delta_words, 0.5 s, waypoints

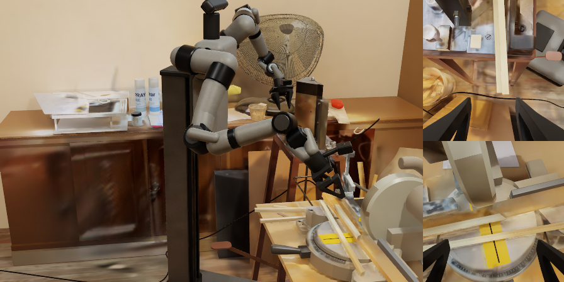R 375 638 1345, 67 74 -7, -11 0 -99, 89. L 338 655 2259, 14 83 -53, -98 4 -19, 44. Base. Camera 879, 0 34 94, 100 0 0

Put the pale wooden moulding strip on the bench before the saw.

R right 0 tipaway 0 L left 5 down 34 near 20 ccw 2 tipright 1 open 1 B500500500
